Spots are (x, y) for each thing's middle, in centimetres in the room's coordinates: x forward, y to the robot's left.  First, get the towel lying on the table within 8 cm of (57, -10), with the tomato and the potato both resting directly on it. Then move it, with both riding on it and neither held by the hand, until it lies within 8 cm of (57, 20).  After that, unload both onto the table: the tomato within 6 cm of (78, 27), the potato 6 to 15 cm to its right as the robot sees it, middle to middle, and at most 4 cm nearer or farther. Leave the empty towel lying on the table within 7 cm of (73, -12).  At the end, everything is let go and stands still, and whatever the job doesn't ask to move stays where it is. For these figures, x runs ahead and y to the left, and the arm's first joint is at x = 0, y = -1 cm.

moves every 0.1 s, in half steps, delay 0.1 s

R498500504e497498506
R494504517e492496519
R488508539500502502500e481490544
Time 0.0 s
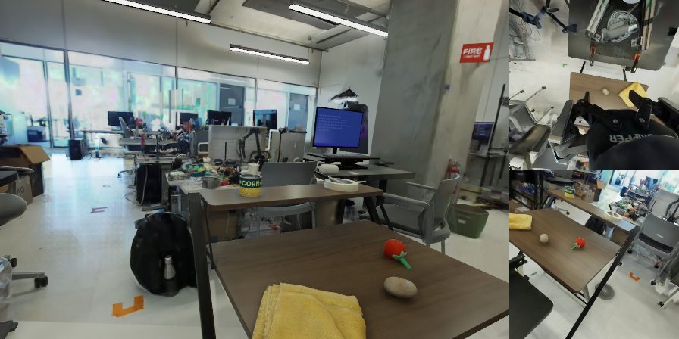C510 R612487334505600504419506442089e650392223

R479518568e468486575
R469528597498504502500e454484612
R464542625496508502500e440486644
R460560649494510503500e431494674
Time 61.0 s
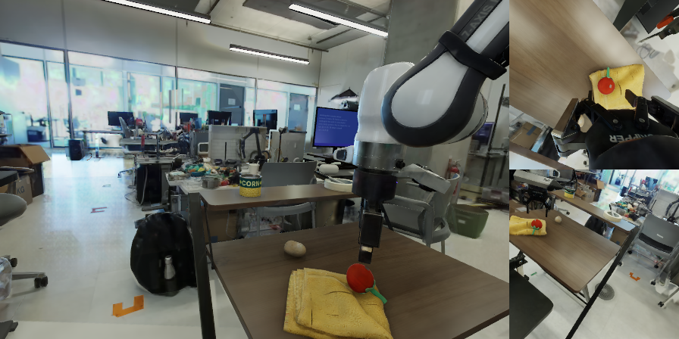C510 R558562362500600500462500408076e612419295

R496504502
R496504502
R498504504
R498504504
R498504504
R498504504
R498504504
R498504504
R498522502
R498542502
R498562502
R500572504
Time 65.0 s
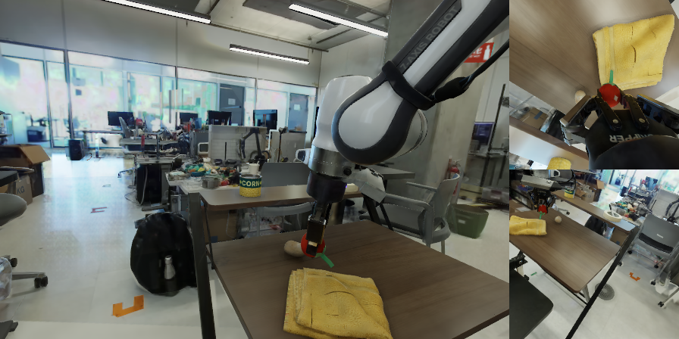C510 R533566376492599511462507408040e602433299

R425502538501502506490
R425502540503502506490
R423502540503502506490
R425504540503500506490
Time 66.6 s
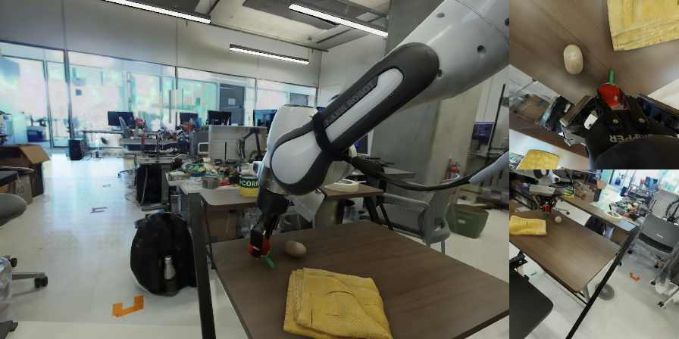C510 R508577389485597518461511409040e591462303

R495514506
R497514506
R497510506
R497504506
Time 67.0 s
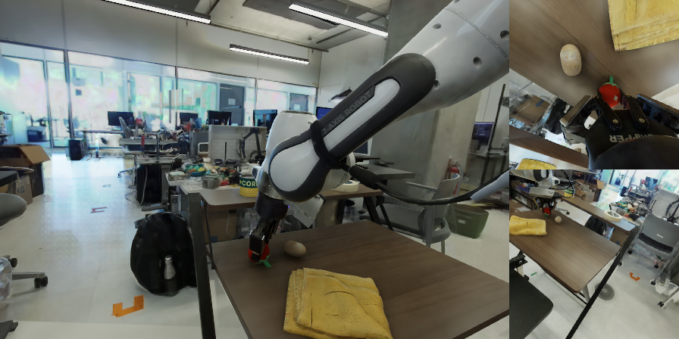C510 R507581389485597518461511409040e590464303

R497500506
R497496506
R497494506
R497494506
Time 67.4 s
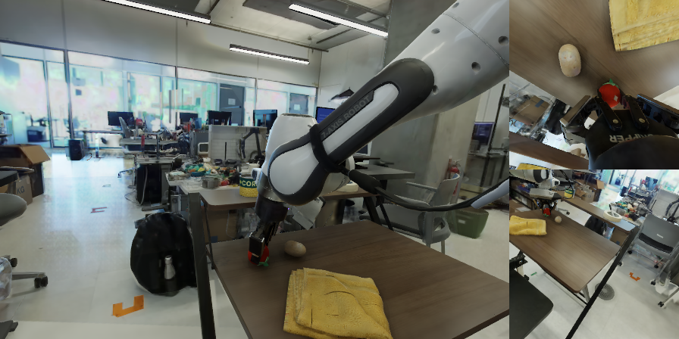C510 R507581390485597518461511409040e590465303

R497494506
R500496504
hold
hold
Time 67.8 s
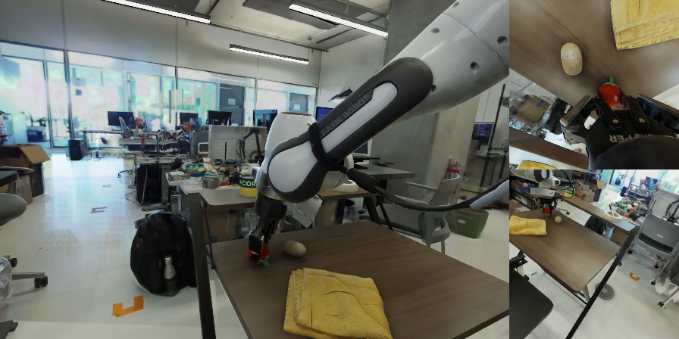C510 R507581390485597518460511409040e590466303

hold
hold
R498500498498498500526
R500498498500498500526
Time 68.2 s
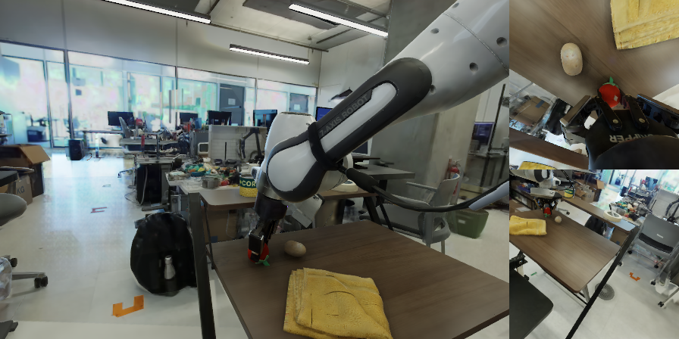C510 R507581390485597518460510409040e590466303

R498498498500498500526
R500498500500498500520
R500470500500498500511
R502440500
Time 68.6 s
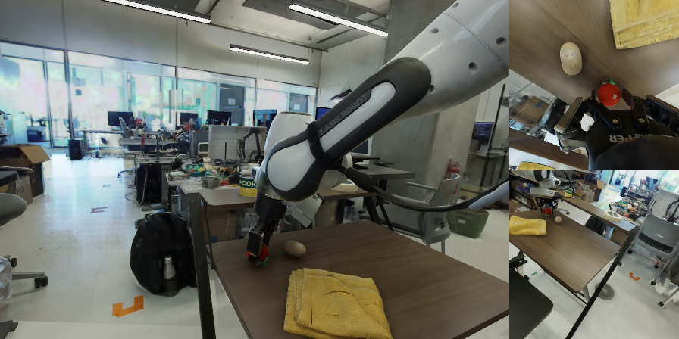C510 R507580390485597517461510409067e590465303

R514416485
R528398467
R549422441492498495500
R567448423491496491500
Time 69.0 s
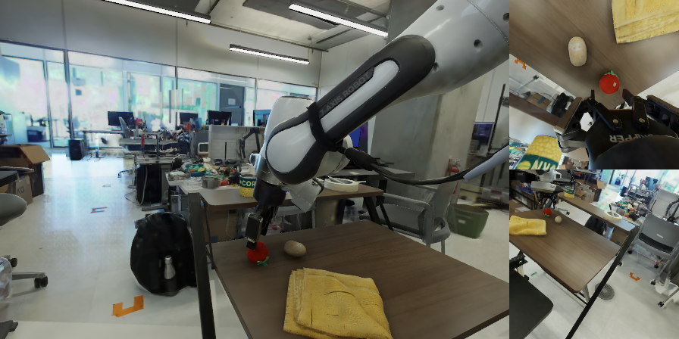C510 R506570391484597519461511408067e591458302

R578476410489496491500
R583492404491494491500
R583496404491494493500
R581494406493494493500
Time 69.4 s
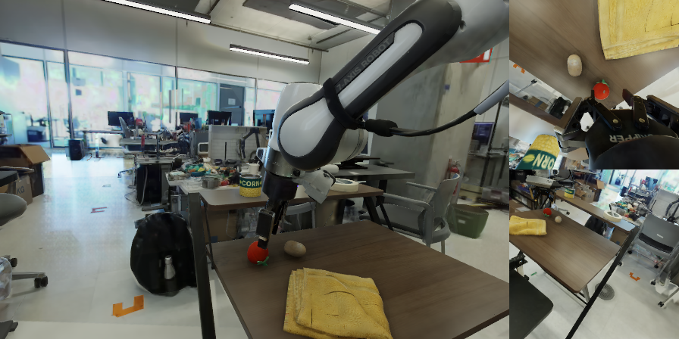C510 R512568383488598514463509407067e593448301

R581490406493494493500
R578488408495494493500
R576486408495492493500
R576486408494492495500
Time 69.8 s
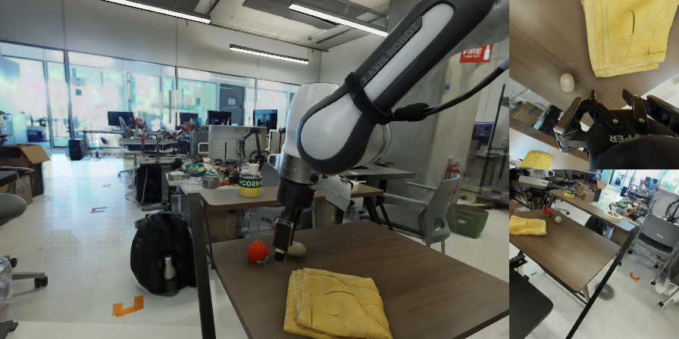C510 R522570371492599509465506406067e596439298

R578488408494492495495
R578488408496492496495
R577488406496492496495
R575488405496490496500
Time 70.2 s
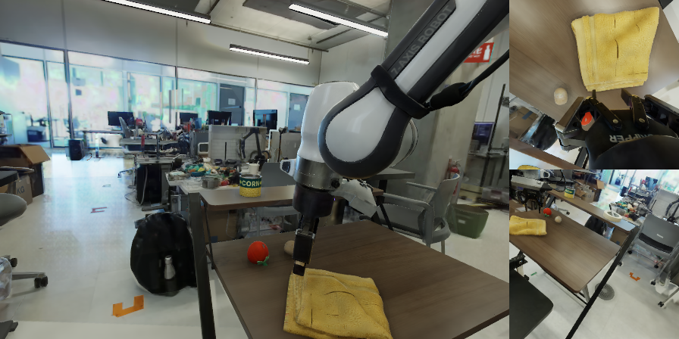C510 R529571363494600506467504406061e598433296

R575486405495490493500
R574486409495490493500
R558484428498492496500
R553484433498492498500
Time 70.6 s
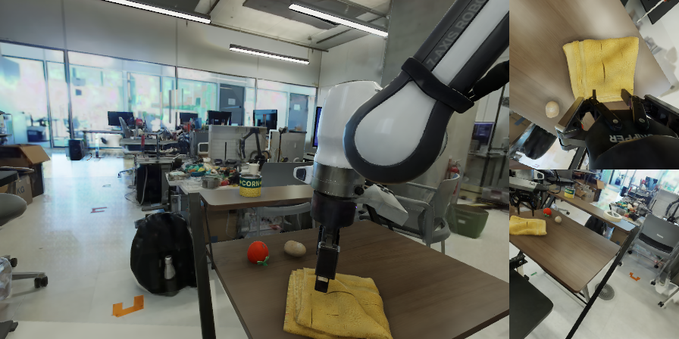C510 R537572353498600502470502405061e600427294

R549484437498494500500
R549486441498494500500
R542486446500494500500
R538486450500494500500
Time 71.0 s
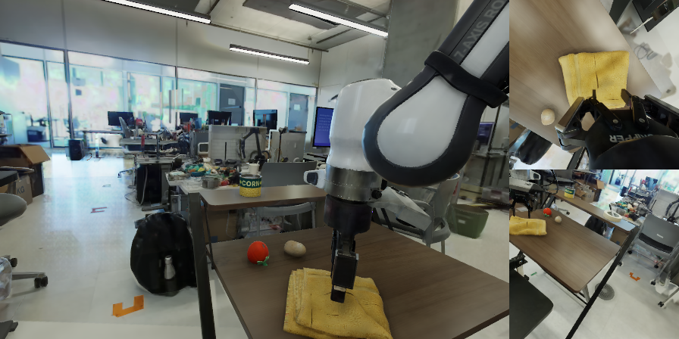C510 R542572347499600501471500404061e602424292

R531486453500494500500
R529486455500494500500
R529486457500494500500
R529486457500494500500
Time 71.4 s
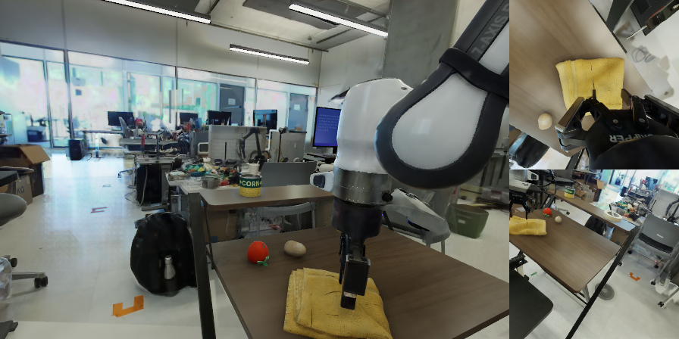C510 R545572344501600500472500404061e602422291

R529486457500494502500
R524484462502494502500
R520484466502494502500
R517484472
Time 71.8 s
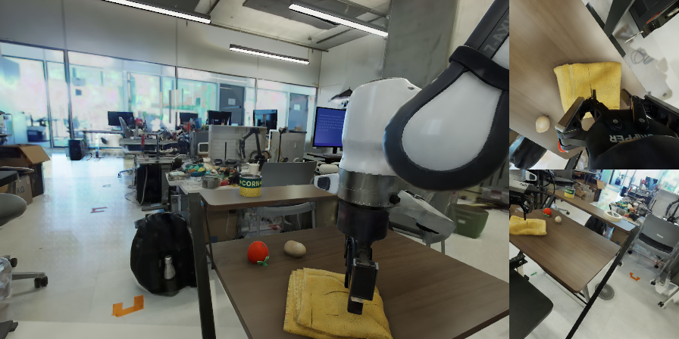C510 R546573342501600499473499404061e603422291

R515484473
R515486473
R515486473
R517488474
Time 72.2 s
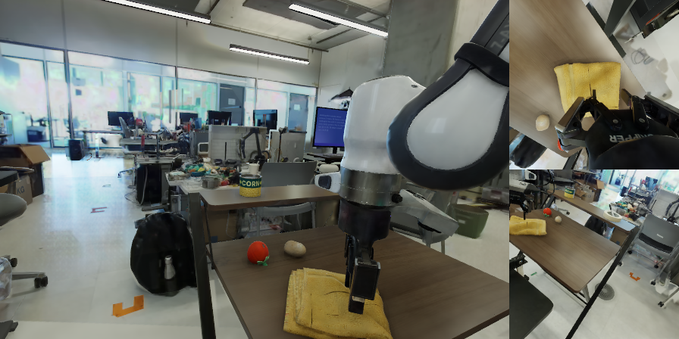C510 R546571342500600500475500403061e604420290

R517494476
R514500481
R507504489
R502506496
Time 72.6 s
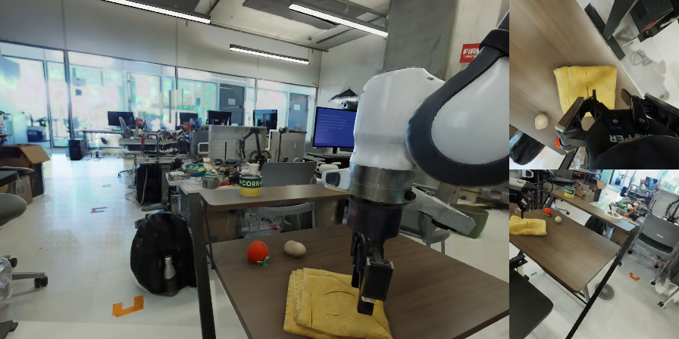C510 R548570339500600500476500403061e606418289

R498504502
R496504504
R496504504
R496504504
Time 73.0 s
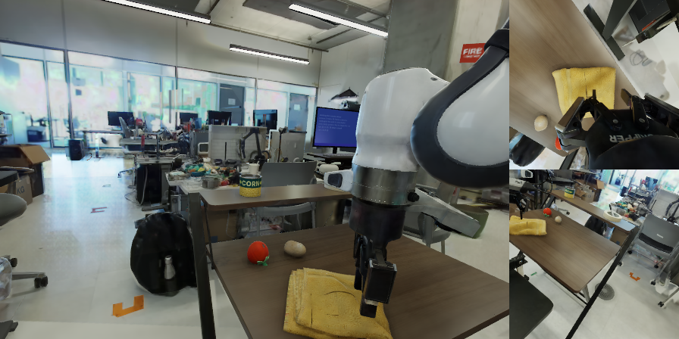C510 R549570338500600500475500403061e606418289

R496504504
R496504504
R496504504
R496504504
R496504504
R496518504
R494534503
R494542501
R496548502
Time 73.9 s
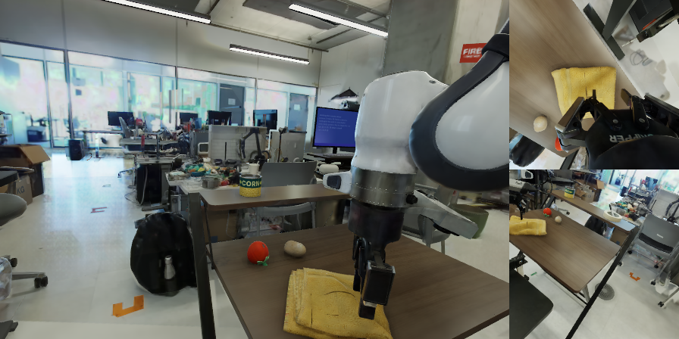C510 R548572338500600500475500403061e605419290

R498536504
R499522506
R499510508
R499504508
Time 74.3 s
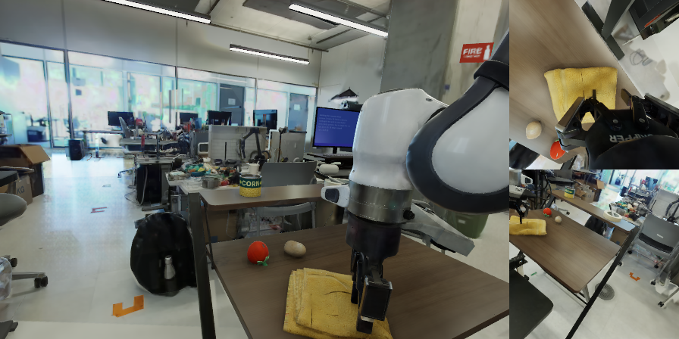C510 R548577338499600499475499403061e604422292

R501502508502500498460
R501504506502500498460
R502504504502500498460
R502504502500498498460
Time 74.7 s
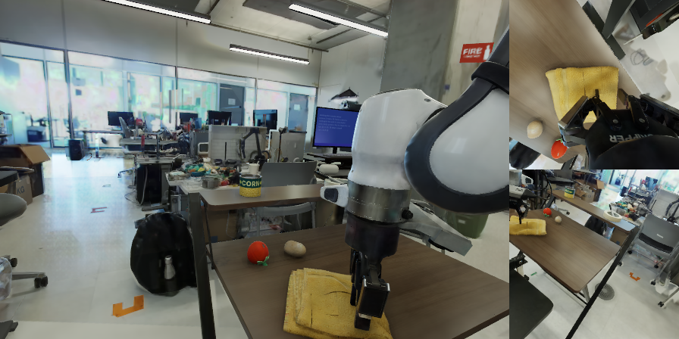C510 R548577339500600500475500403039e603423292

R500504500500498500461
R500502500500500500471
R502494500500500500480
R502486502500500500485
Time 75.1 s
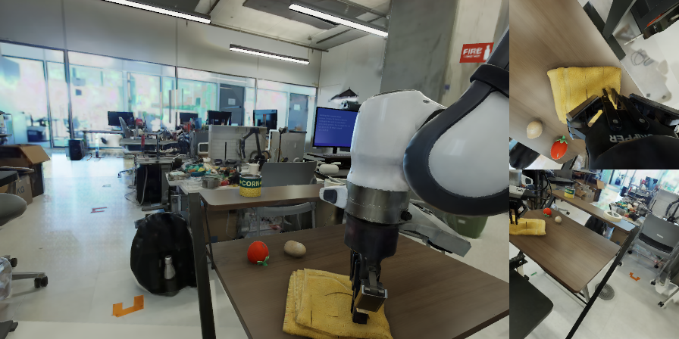C510 R548577338500600500475500403016e603423292

R513486509500500500485
R526486519500500500485
R545486531
R560486541
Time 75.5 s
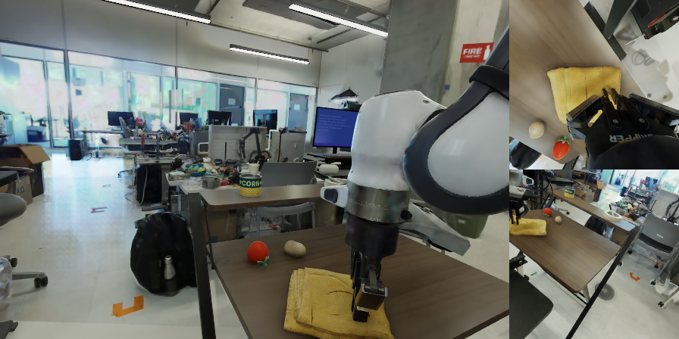C510 R549577340500600500474500403016e603423292

R569486546
R573486548
R573486546
R570484544
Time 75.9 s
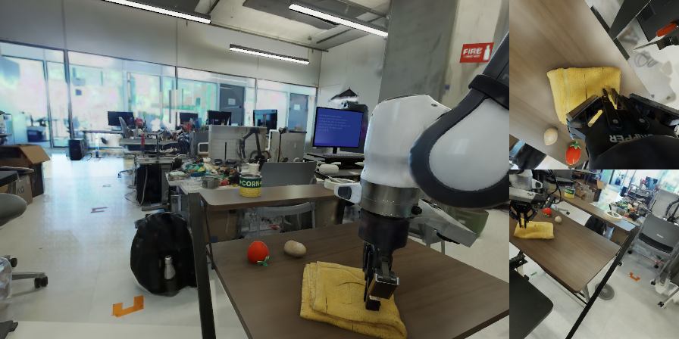C510 R558577347501600500473501404016e607423295

R568484544498494502490
R566484543498494502490
R563484547
R561486547
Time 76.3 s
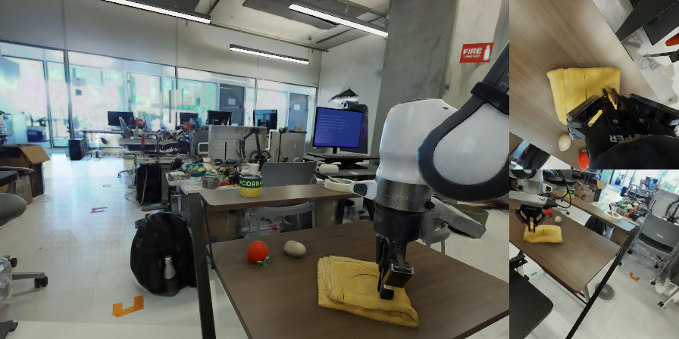C510 R569577356501600501473501404016e613423298

R559486549
R557488550
R555492552496496502490
R550494556496496502490
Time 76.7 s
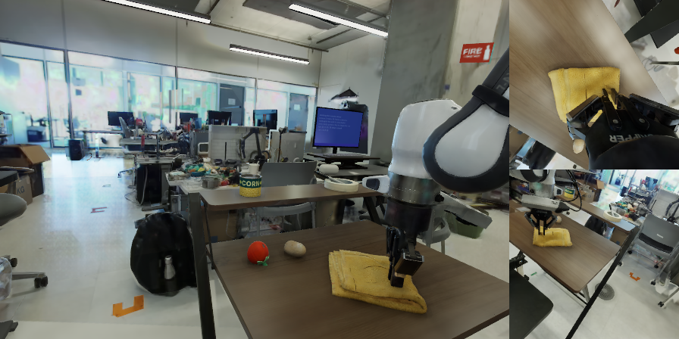C510 R578576365501600502473502404016e618423301

R546498557496496502490
R544498559494496501490
R540500561494496501490
R537500562494496503490
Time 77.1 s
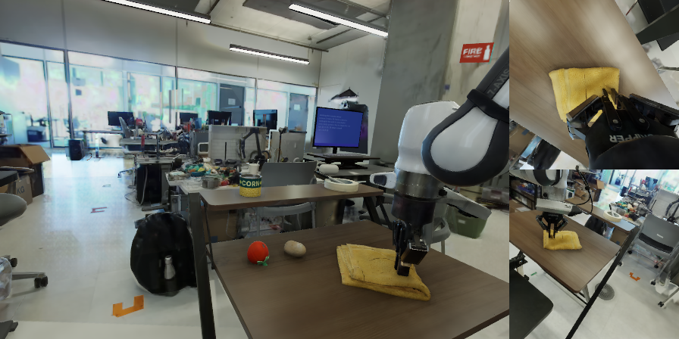C510 R585575373501600502473502404016e622425303

R533500564494496503490
R531500566494496503490
R529498568493496505490
R525498565495496506490
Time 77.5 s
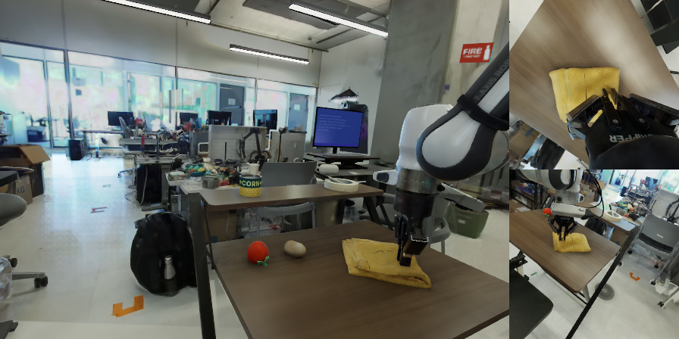C510 R592575383503600502474503404016e625429307

R515498548495496506490
R510500539493498505490
R506500533493498505490
R505498531493498507490
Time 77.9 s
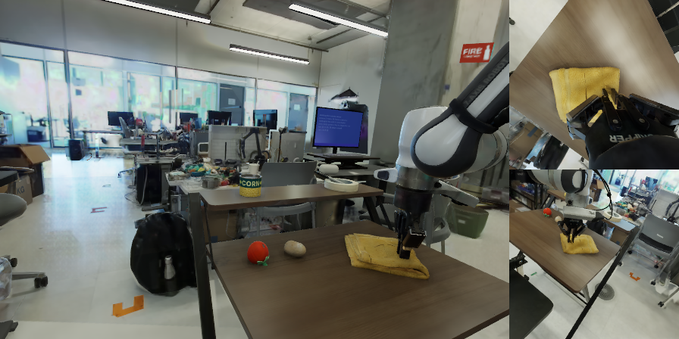C510 R597576392503600502474503403016e627432309

R505496527493498507490
R502496520493498507490
R500496516493498507490
R498494514493498507490
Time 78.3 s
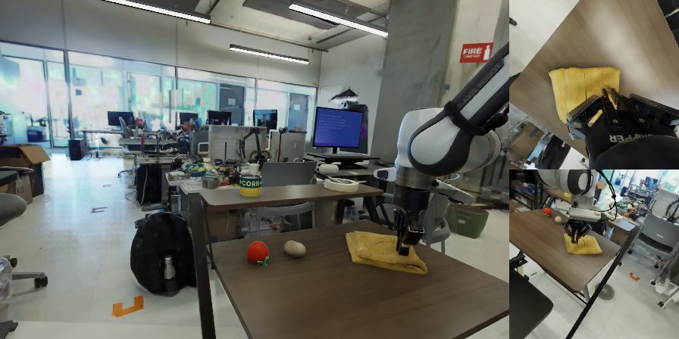C510 R599576395503600502474503403016e628435311

R498494514493498507490
R498494514493498507490
R498494514493498507490
R495494508493498507490
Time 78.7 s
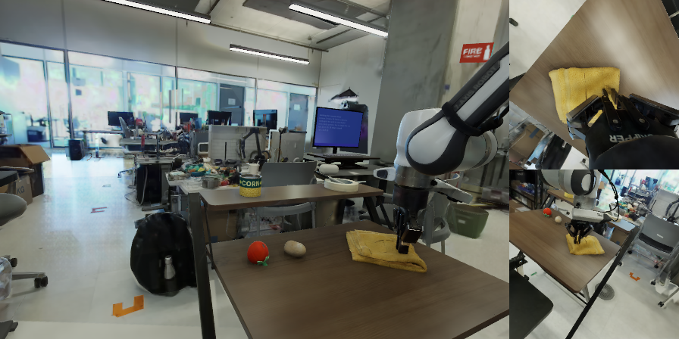C510 R600576398504600502474503403016e629436311

R494494503493498507490
R492494499495496510490
R490494497495496510490
R490494497495498510490
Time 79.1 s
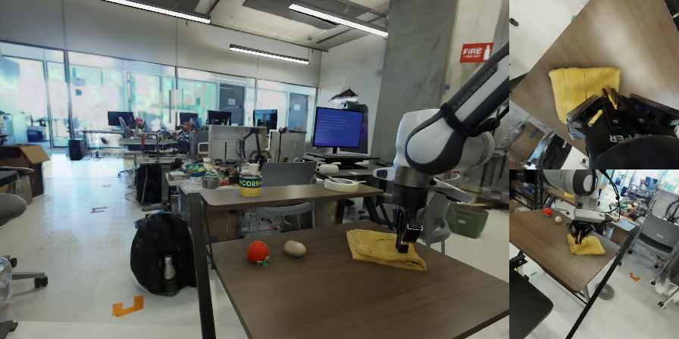C510 R601576399504600502474503403016e629437312

R490494497495498508490
R492494497495498506490
R496494498
R498496498
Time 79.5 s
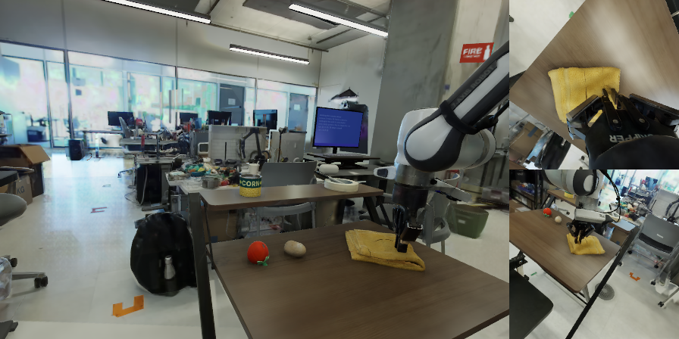C510 R600576399501600501475501403016e630437312

hold
hold
hold
hold
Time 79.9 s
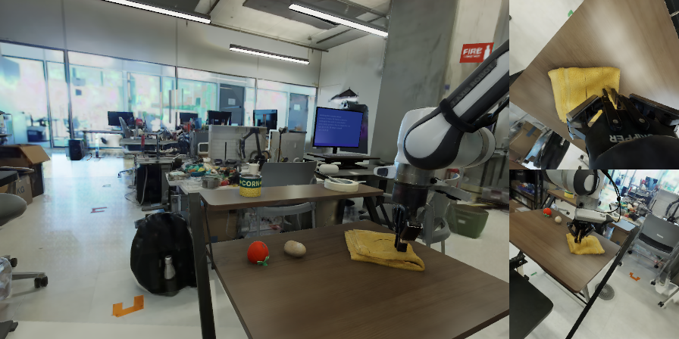C510 R600575399500600500475500403016e630437312

R500500500500500500519
R500498500500500500519
R500498500500500500519
R500498500500500500511
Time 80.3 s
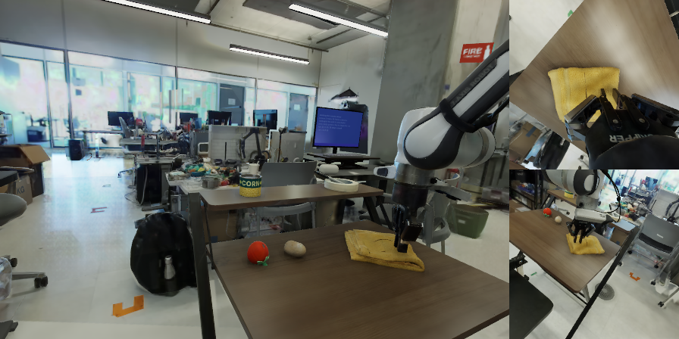C510 R599575398500600500475500403028e630437312

R500476500
R500454500
R503416492
R508384485
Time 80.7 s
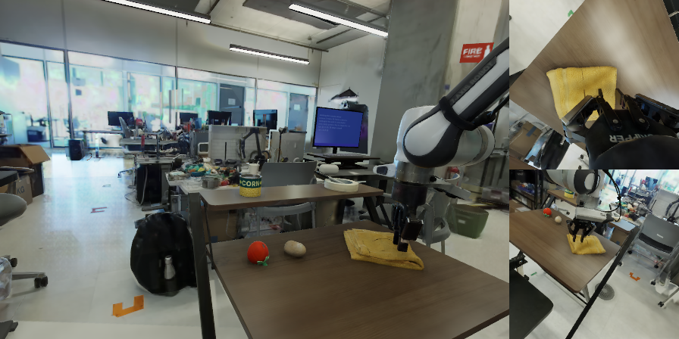C510 R599573399500600500475500403035e630435311

R516364466500500500518
R524356446500500500518
R530362429498500498528
R533368419498500498519
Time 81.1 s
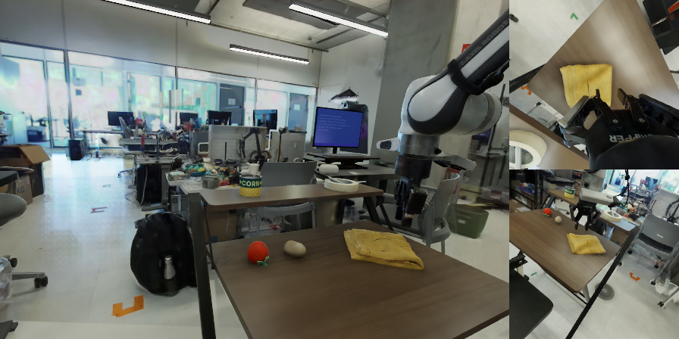C510 R599556399499600500475500403050e632425306

R530394425498500498516
R525416432500500498507
R520450446500500498505
R517476458
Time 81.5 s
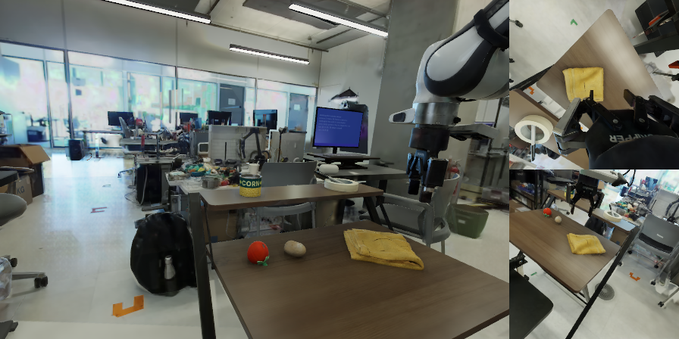C510 R602540393500600500475500403071e634414296

R514494467
R511500475
R510500479
R508496483
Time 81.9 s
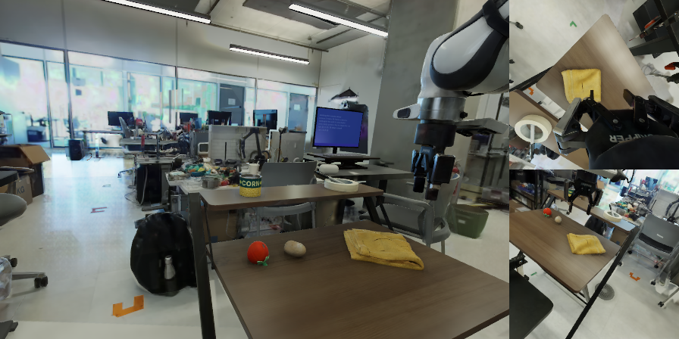C510 R603538390500600499476500403070e635411294

R507494487
R503494492
R500496496
hold
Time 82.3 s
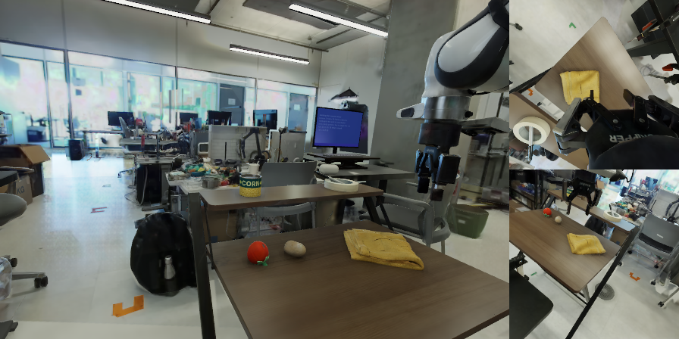C510 R604538388501600499475499403070e635410293

hold
R500502504
R500502504
R500502504
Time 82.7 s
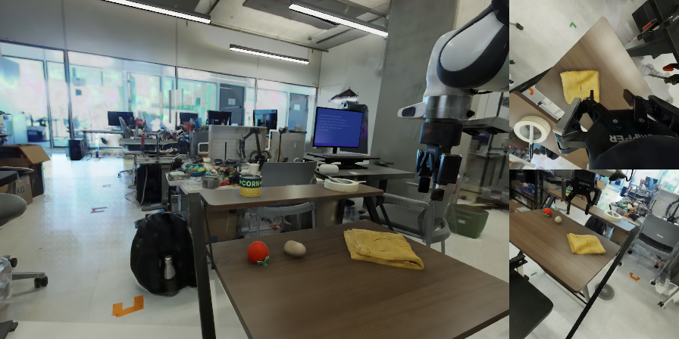C510 R604538388500600500475500403070e635410292

R500502504
R500502504
R500502504
R498502504
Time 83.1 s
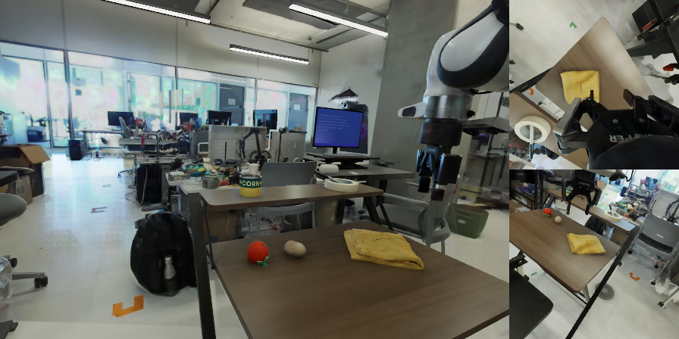C510 R604538388500600500475500403070e635410292

R498502504
R498502504
R498502504
R498502504
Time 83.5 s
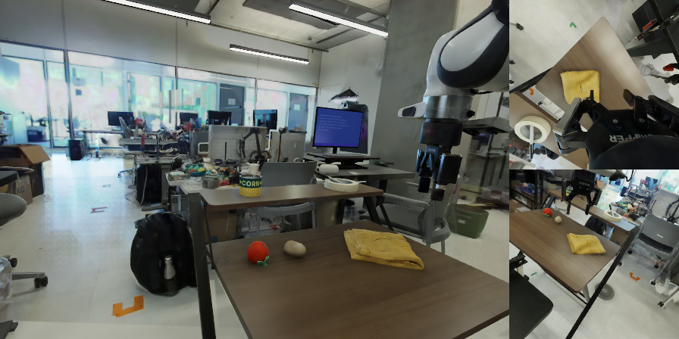C510 R604538388500600500475500403070e635410292

R498502504
R498502504
R498502504
R500502504
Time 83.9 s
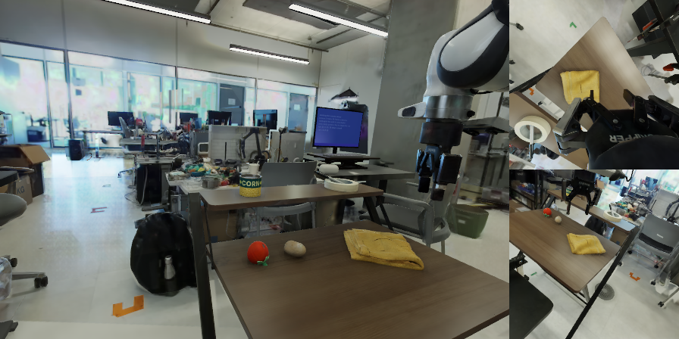C510 R604538388500600500475500403070e635410292

done
